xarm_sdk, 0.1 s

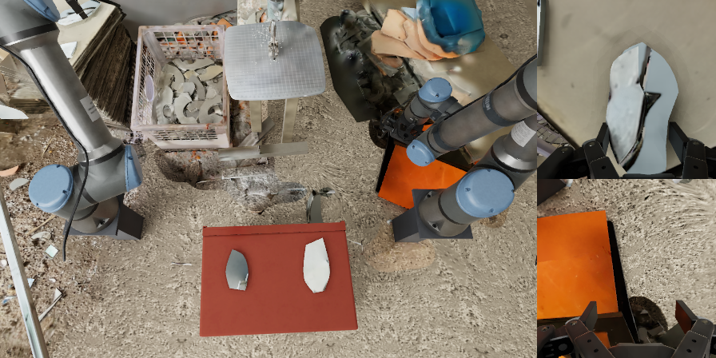R 300 -470 -373, 0 0 -100, 48 88 0, 87. L 738 710 -208, 6 -9 -99, 81 58 0, 67. Camera -257 13 656, 36 -1 -93, 1 -100 1
right.set_servo_cartesian([299.8, -469.5, -373.3, 179.9, -0.1, 151.3])
right.set_gripper_position(849)
left.set_servo_cartesian([738.3, 709.8, -207.8, -179.8, 6.0, 125.5])
left.set_gripper_position(647)

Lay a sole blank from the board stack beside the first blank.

right.set_servo_cartesian([299.5, -469.5, -373.4, 180.0, -0.1, 151.3])
right.set_gripper_position(850)
left.set_servo_cartesian([739.2, 710.8, -204.7, -180.1, 6.1, 125.5])
left.set_gripper_position(252)
